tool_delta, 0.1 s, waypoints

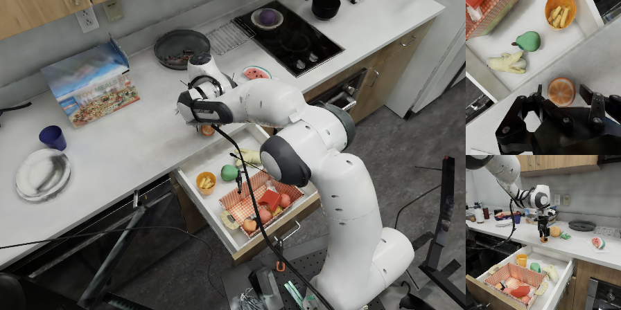R -94 1011 771, 1 100 0, -100 1 -1, 74. Camera 1239, 0 84 54, 100 0 0

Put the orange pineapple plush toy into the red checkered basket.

R500500480500500499499
